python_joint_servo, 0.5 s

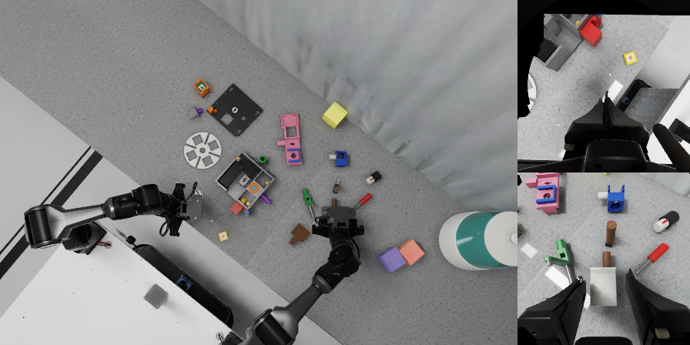R joints -9 117 -97 31 54 -56, 507 -287 53, 49 34 -80, 60 -80 2, 54. L joints -36 88 -72 -10 59 21, 254 52 86, 20 -31 -93, -85 -53 0, 0. Camera 274 -165 1503, 13 9 -99, 61 -79 1
right.servo_j([-0.158, 2.044, -1.699, 0.537, 0.942, -0.973])
right.gripper.move(0.054)
left.servo_j([-0.636, 1.538, -1.249, -0.176, 1.034, 0.375])
left.gripper.move(0.000)

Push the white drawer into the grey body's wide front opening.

right.servo_j([-0.136, 2.088, -1.668, 0.544, 0.888, -0.986])
